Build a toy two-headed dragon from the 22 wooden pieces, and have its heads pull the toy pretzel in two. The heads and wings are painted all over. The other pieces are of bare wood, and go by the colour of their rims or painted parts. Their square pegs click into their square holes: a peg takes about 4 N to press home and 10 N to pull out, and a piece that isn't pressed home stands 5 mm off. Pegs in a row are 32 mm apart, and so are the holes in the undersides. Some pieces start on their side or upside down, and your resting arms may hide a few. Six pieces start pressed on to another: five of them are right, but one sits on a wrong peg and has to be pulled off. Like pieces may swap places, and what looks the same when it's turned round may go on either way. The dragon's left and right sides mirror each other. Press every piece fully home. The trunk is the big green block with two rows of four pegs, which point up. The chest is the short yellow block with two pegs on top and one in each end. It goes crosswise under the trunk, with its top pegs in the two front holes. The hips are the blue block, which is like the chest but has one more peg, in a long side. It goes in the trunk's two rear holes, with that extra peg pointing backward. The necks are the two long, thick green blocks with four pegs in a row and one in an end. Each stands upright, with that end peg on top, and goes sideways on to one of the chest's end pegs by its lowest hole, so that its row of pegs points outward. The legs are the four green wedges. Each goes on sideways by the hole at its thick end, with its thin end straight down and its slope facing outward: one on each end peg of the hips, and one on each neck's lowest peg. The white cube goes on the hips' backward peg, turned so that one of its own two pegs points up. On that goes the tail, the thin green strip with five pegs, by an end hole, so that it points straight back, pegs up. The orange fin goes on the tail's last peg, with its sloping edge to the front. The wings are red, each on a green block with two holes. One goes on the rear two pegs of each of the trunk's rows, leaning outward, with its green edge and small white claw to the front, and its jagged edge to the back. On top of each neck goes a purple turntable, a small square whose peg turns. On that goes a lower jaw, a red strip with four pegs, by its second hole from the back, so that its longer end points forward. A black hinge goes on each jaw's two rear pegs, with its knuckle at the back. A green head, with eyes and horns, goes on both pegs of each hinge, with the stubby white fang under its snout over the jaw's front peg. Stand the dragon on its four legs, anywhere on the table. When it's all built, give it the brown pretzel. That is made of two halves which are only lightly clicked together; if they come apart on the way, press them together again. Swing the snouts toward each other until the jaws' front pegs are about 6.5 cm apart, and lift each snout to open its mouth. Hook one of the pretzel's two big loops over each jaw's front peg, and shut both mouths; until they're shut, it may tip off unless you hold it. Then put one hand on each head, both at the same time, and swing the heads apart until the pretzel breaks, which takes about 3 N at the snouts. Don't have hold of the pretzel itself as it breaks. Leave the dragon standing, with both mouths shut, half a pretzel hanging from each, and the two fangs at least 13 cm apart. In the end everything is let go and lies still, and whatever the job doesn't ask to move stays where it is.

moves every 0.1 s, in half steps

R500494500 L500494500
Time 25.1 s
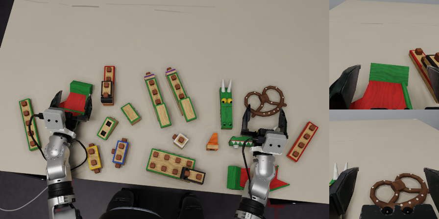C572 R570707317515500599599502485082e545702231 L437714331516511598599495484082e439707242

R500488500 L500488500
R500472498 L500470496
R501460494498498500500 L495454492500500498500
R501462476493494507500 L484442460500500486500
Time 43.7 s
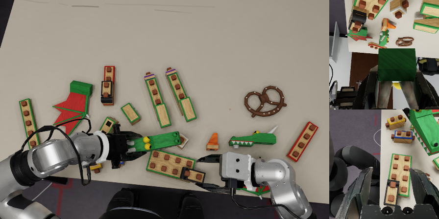C572 R518680270416554510512501599046e572666226 L488685288570569519474500597032e420658261

L449520590494432501490
L447526588494432501490
R502496500 L449528588494432501490
L449532588496432500490
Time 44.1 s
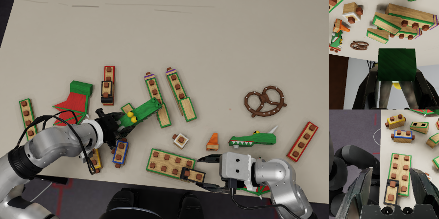C572 R518680270417554510512500599046e572665226 L479690305556570545437500578032e420660261

L451536586496434500490
L449542584496432500490
L447542584498432500490
L444546582498432498490
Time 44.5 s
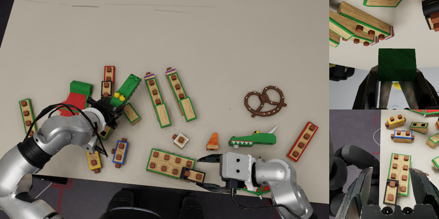C572 R518679270417554510512500599046e572665226 L470697319533571562412500547032e423664264

R500500498500500498500 L443550585500432498490
L444548578500436498490
L446546574500440498490
R498500500 L452538559502452500490
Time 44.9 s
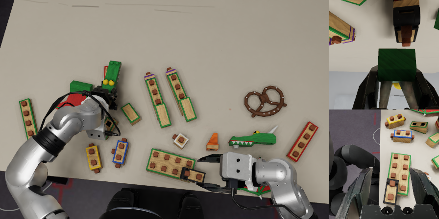C572 R518679270417555510512500599046e572665226 L461706332510572569401501512032e428669269

L463536546502464502490
L477524527502480502490
L489518513502492502490
L496506504
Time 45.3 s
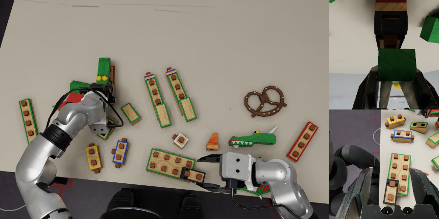C572 R518679270417555510512500599046e572665226 L457711336499572569400500499032e431672270

L504500502
L506496501
L506496501
L506496501
L506496501
L506496501
L506496499
L504496500
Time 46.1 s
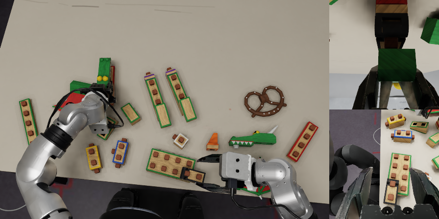C572 R518679270417555510512500599046e572665226 L457712337500572570400500500032e431672270

L502496500
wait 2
L500498502500498496490
L502500502499496494490
L502502502499496494490
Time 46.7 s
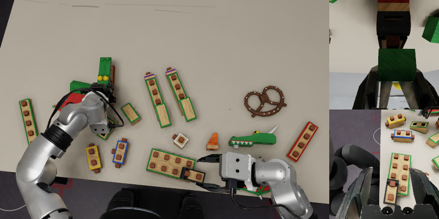C572 R518679270417555510512500599046e572665226 L457711337500571570400500500032e431672270

L502504500
L504506498
L502508498
L502508498
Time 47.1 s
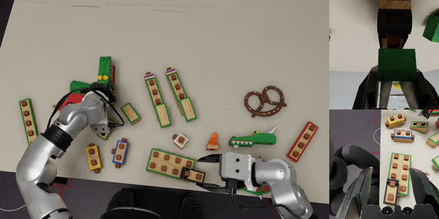C572 R518679270417555510512500599046e572665226 L457711337500571570400502499032e431672270

L502508498
L502508498
L502506498
L502506500
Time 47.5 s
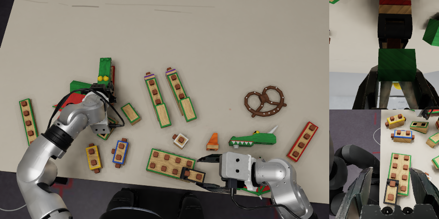C572 R518679270417555510512500599046e572665226 L457712337500572570400502498032e432673270

L502506500
L500508500
L498508500
L498506500
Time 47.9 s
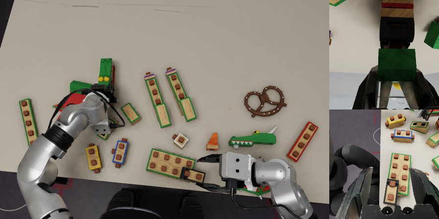C572 R518679270417555510512500599046e572665226 L458713337501572570400503498032e432673270

hold
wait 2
L499520492496502502490
L499536486492502505490
L498546480488504505490
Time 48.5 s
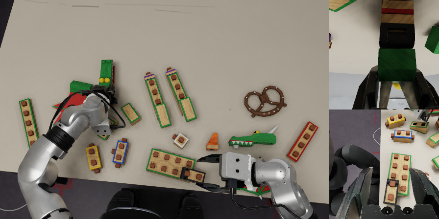C572 R518679270417555510512500599046e572665226 L458715336501572569400504498032e432674270

L497552476485504508490
L497544476485504506490
L497544476485504506490
L499544474485504506490
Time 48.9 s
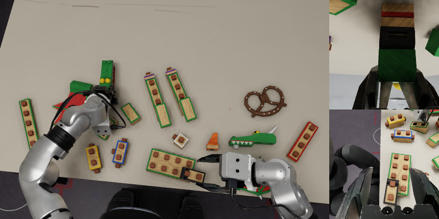C572 R518679270417555510512500599046e572665226 L458716336501572569400503498032e432674270

L497544476485504506490
L497544474485504506490
L497520488494502503490
L498496502504500502490
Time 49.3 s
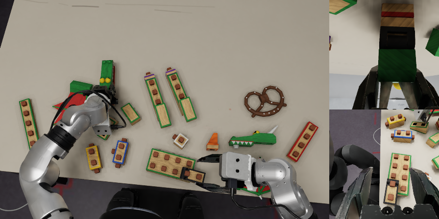C572 R518679270417555510512500599046e572665226 L458716337501572569400503498032e432674270

hold
L496502498
L496504498
L496504496
L496504496
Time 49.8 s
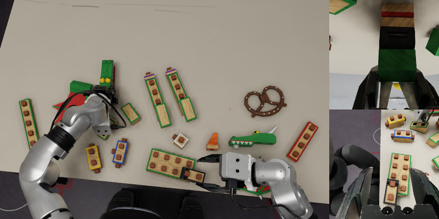C572 R518679270417555510512500599046e572665226 L458715337501572570400503498032e432674270

L496504496
L498504498
L498504498
L498504498
L498504498
L498504498
L498504498
hold
L500502498498500500515
L500502498498500500515
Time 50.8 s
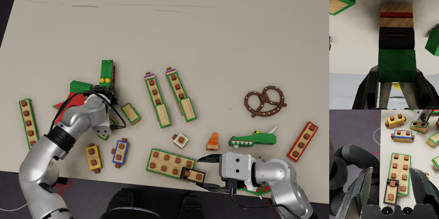C572 R518679270417555510512500599046e572665226 L458716336501572569400502499038e432674270

L500502498498500500513
L504492504
L505492506
L503492506
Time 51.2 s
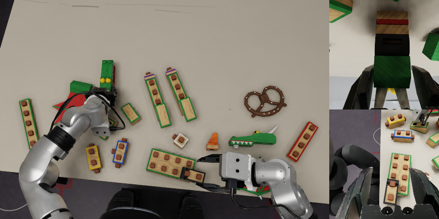C572 R518679270417555510512500599046e572665226 L457717336500573568400501498045e432675270

L502492504
L504488502
L504484500
L504468496
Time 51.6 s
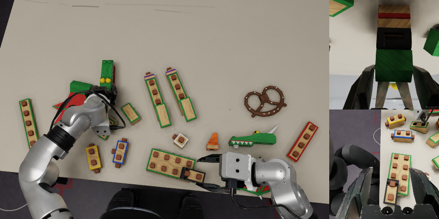C572 R518679270417555510512500599046e572665226 L457715336500572569400502498045e432674270

L499454492
L498444484499498494500
L500446478497496492500
L498442460492490481500
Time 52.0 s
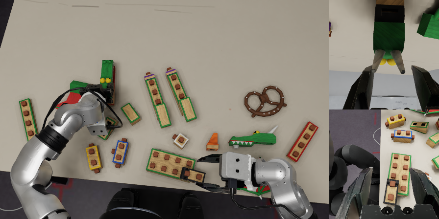C572 R518679270417555510512500599046e572665226 L456708334500572569400503496045e429671269

L498436446487486471500
L510436423477480458500
L526444407468476447500
L554460402460476442500
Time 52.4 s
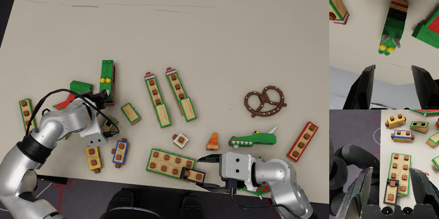C572 R518679270417555510512500599046e572665226 L456697323506579561404521482045e423667264

L572472402456476442500
L593492408450478445500
L599504411446478449500
L604514418443478452500
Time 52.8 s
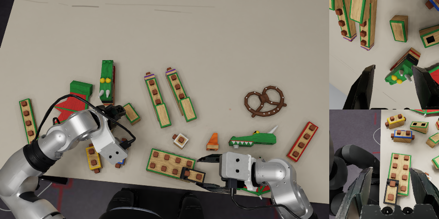C572 R518679270417555510512500599046e572665226 L473694306528588538420543458045e424668265

L600520421441478454500e527510523
L595526425439478456500e526510519
L589534428437478460500
L585538431435480461500
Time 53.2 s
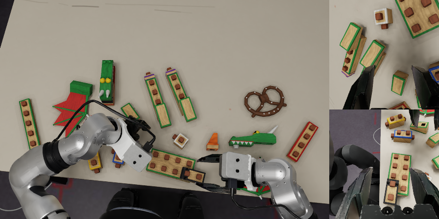C572 R518679270417555510512500599046e572665226 L489698294548587512439543433045e429672268

L580534435438480462500
L570530438440480462500
L564526441440478462500
L556526444440478462500
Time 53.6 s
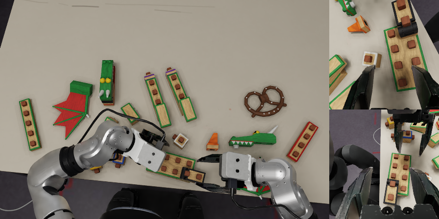C572 R518679270417555510512500599046e572665226 L502705282566574488457525413045e434683268

L555524446440478462500
L549526450444480466500
L545528455448480467500
L533522470468488479500
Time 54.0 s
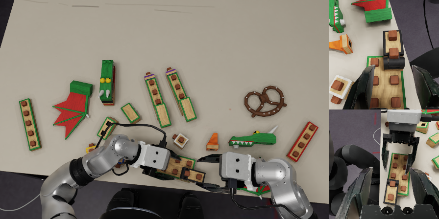C572 R518679270417555510512500599046e572665226 L509710274580556477470504405045e437693262

L524514483485494490500
L513504493
L507504489
L503504492
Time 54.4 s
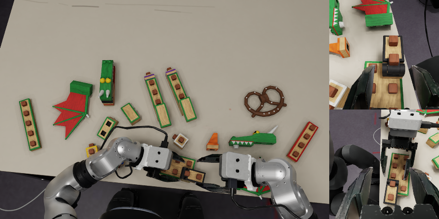C572 R518679270417555510512500599046e572665226 L512711273583551477473500404045e438696260

L503502492
L503502492
L503502492
L501502492
L501500494
L502498496
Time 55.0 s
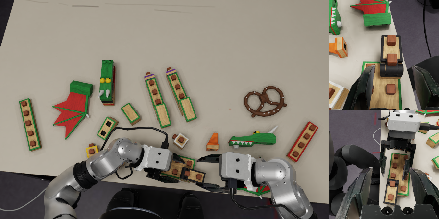C572 R518679270417555510512500599046e572665226 L512712273583551476473499404045e438696260

hold
hold
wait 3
L512512499500502496500
L520520498
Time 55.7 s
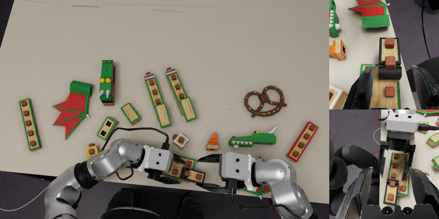C572 R518679270417555510512500599046e572665226 L514712271584549474471499404045e439697260

L518522502
L513524505
L512522503
L512520501
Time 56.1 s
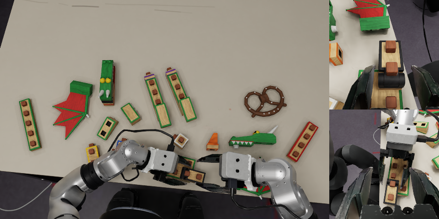C572 R518679270417555510512500599046e572665226 L516714271584548474471499404045e441698260

L508518501
L508518501
L508518501
L508516503
